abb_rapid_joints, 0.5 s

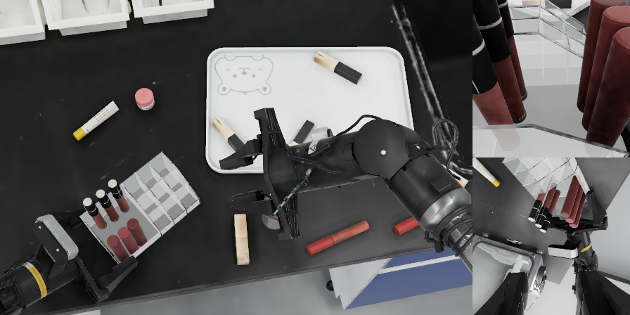R joints 20 87 -68 51 56 78, 287 -41 248, 21 74 -64, -93 -5 -36, 32. L joints 10 118 -28 73 -63 -9, 312 167 27, 47 -78 -41, -85 -52 1, 93. Camera 0 8 968, 41 -7 -91, -17 -99 0
T_ROB_R: MoveAbsJ [20.1,86.6,-68.2,51.3,56.2,78.5], vmax, fine, tool0;
T_ROB_R: g_MoveTo 32.4;
T_ROB_L: MoveAbsJ [10.1,118.4,-28.5,72.5,-62.7,-8.8], vmax, fine, tool0;
T_ROB_L: g_MoveTo 93.1;

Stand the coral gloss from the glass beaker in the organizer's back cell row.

T_ROB_R: MoveAbsJ [15.2,85.5,-52.0,46.9,46.5,78.3], vmax, fine, tool0;
T_ROB_R: g_MoveTo 32.3;
T_ROB_L: g_MoveTo 82.9;
